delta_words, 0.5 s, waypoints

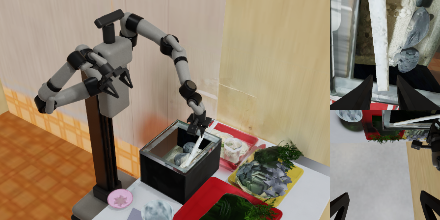R -174 829 1357, 65 63 -43, 56 -2 83, 89. L 159 1107 1411, 1 100 0, -91 0 41, 30. Camera 1337, 0 56 83, 100 0 0

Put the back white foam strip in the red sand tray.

L left 8 down 3 near 33 ccw 1 open 1
